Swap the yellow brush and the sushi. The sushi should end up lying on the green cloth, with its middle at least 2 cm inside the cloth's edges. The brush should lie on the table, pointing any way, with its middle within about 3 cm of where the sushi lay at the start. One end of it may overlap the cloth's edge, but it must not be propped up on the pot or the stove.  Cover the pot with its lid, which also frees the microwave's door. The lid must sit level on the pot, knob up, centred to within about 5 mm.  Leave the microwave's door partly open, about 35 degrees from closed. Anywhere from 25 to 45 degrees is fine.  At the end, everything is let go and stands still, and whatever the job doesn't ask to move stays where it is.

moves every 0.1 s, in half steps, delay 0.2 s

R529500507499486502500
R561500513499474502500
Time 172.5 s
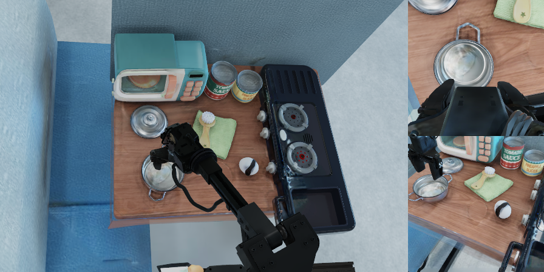C563 R530706322504600501400504503051

R556498512499486502500
R561498515499486502500
R570502516499474502500
R556502512502488501500
R559504512499488502500
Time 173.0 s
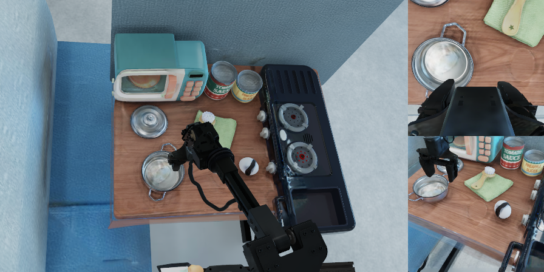C563 R541706323503600500402503478051

R570506514496474502500
R557506511497488501500
R561506513499490502500
R569506518499476502500
R557504515499486502500
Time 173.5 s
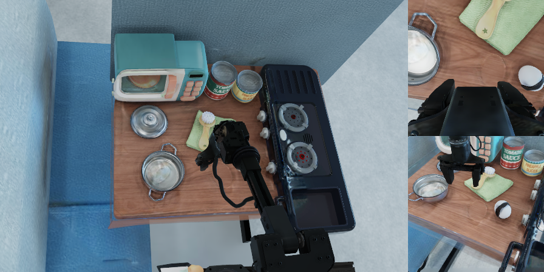C563 R555706326501600500409501459051

R561508513496486502500
R565510513497478501500
R556510512499488502500
R549510512499490502500
R545510512499488502500
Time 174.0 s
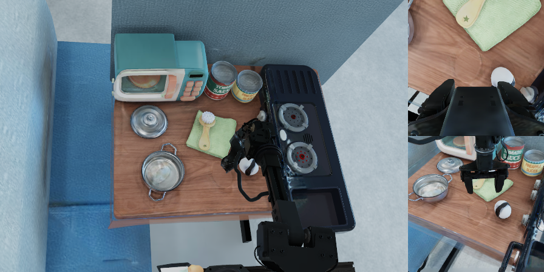C563 R569708328500600498421498439051

R538512510499490502500
R533510507497494501500
R528508508498496499500
R522508507500496500500
R514506504
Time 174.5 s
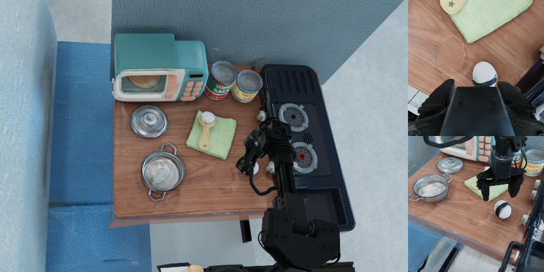C563 R578709330499600497428497430051

R509510501
R506514502497500501500
R504518498
R502518497
R503512499
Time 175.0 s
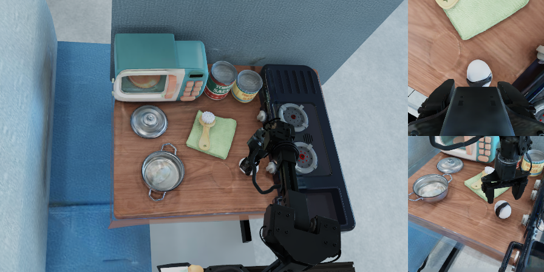C563 R580711331499600497430497429051

R503506499
R503506499
R503506499
R503506499
R503506499
R503504499
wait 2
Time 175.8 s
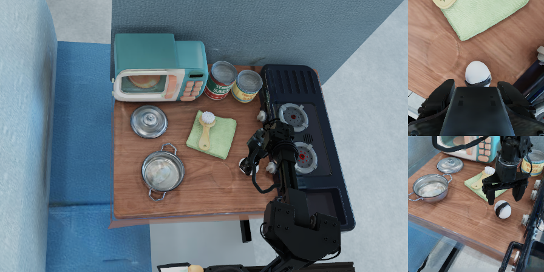C563 R580712331499600497430497429051

hold
R501516503
R502530504
R500526500
R498522496
R498522496
R498522496
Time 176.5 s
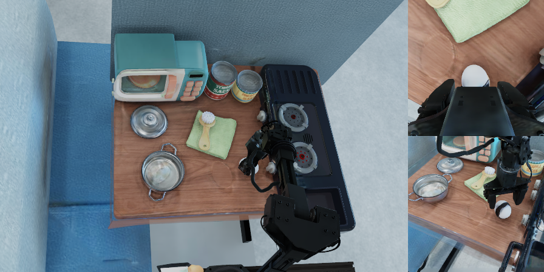C563 R581716332499600498430498429051

R498516496
R497514498
R497514498
R497516498
R495514497
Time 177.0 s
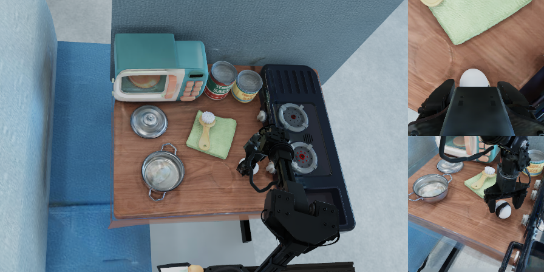C563 R581720332499600498430498429051

R495512497
R497508498499500502460
R497504498499500502460
R498502499500500500463
R498502499500500500464
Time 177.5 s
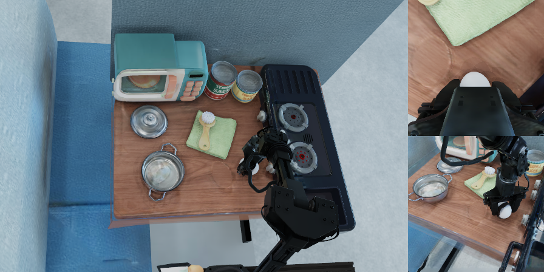C563 R581722332498600498429497429037

R497502498500498500464
R497502498
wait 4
R496470507
R493440515503500499490
R480448542
R470460569504502498490
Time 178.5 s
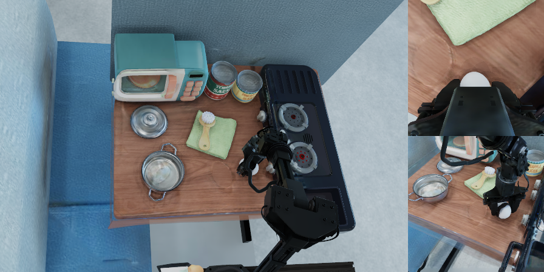C563 R580721331498600496430495429037

R470480554
R465496551498500499490
R464500560
R466498557
R469508544500500500490
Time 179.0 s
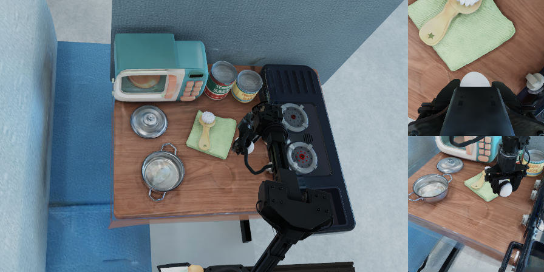C563 R574714343497600498427497431037

R475512539
R480510535
R482508529498502499490
R485506524
R488504519
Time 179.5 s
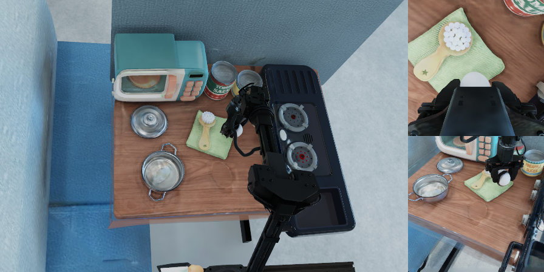C563 R569717354497600498427497431037

R495504508
R495506504
R499510502
R497512501
R499510502
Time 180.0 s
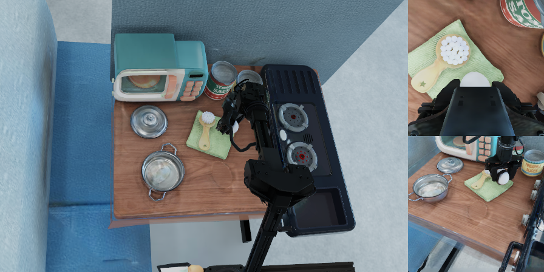C563 R567719356497600497427496432037

R499506502
hold
hold
hold
R499498502498500499514
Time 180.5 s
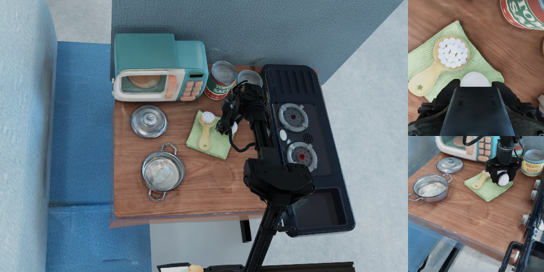C563 R567720356497600498427496432037

R499498502498500499511
R500500500498500499509
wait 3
R502472504503502499500
R500444507506500499500
R502436508
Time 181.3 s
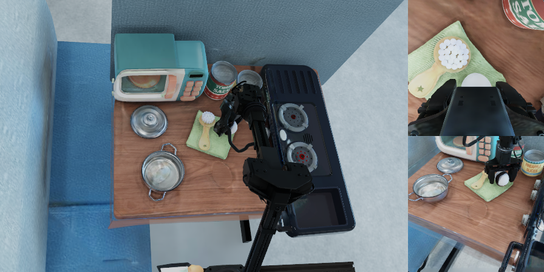C563 R567721356497600496427495432046

R503432507
R497454498503514499500
R489472491500528500500
R483480489500530500500
R480482490503530499500
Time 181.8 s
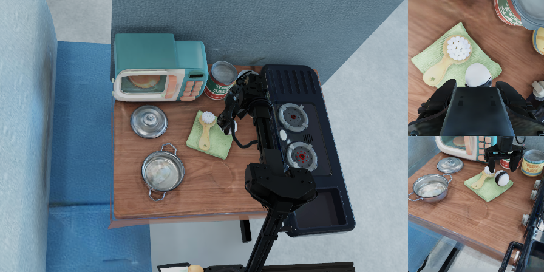C563 R566711356497600497421495438046

R478484490503530499495
R477488488503528499495
R478490486503528499495
R478492486501530498500
R479492489503530499500
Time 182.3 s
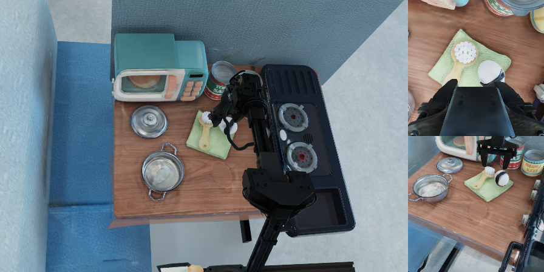C563 R560708353496600498407495465042

R477496488503528499500
R480500487502528501500
R479502489502528501500
R480504490503530499495
R480506490503526499495
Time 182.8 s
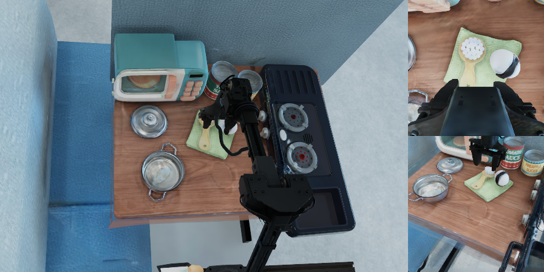C563 R554709350496600498400496494041

R488502492502514501500
R495502497
R500506500
R500510500
R499512497498502499500
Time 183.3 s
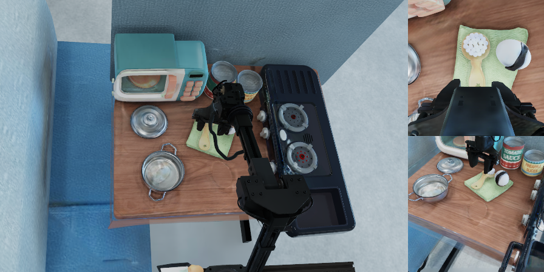C563 R551711349496600499401496509036

R499512497
R501508498
R501504498
hold
hold
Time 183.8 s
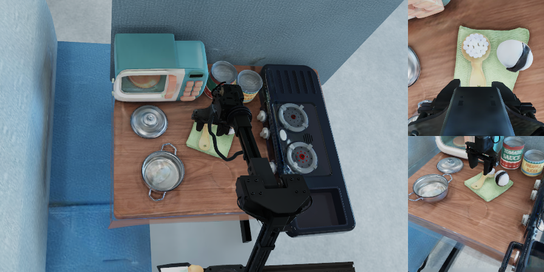C563 R550712349496600500401496510036

R501520503500498500500
R500534504
R500530500498496499500
R501526498
R501524498
R499524497
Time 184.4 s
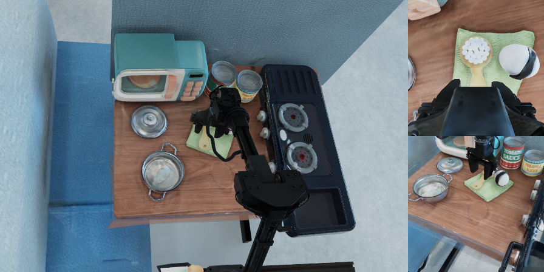C563 R550717350496600500401496510036

R499518497
R501516498
R500516500
R500516500
R501514498
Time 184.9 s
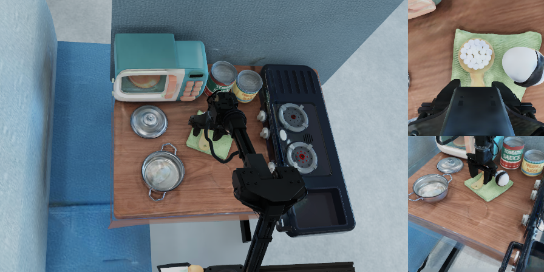C563 R550721350496600500401496510036

R501512498
R501508498500498500464
R501504498500498500464
R501502498500498500476
R500500500500498500476
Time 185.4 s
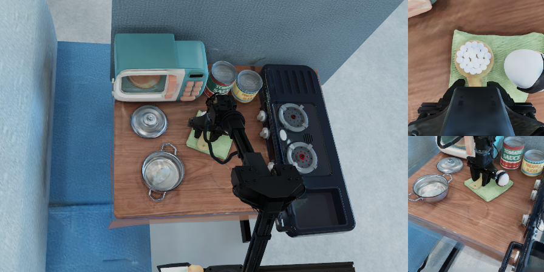C563 R550724350496600500401496510025

R501502498500498500476
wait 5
R500472504
R500442507503500499490
R502430508
R502426511506504502490
R523438493506508502490
